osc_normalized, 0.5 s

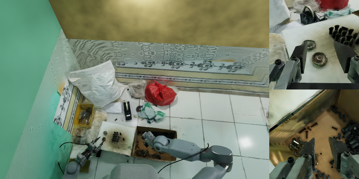R 370 -60 164, 24 31 -92, 76 -65 -3, 24. L 364 286 176, 79 -52 -32, -54 -84 0, 43. Camera 53 -2 1568, 49 3 -87, 5 -100 0

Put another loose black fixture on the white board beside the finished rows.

[-0.138, -0.381, -0.020, -0.039, 0.027, -0.540, 0.61, 0.000, 0.000, 0.000, 0.000, 0.000, 0.000, 0.11]
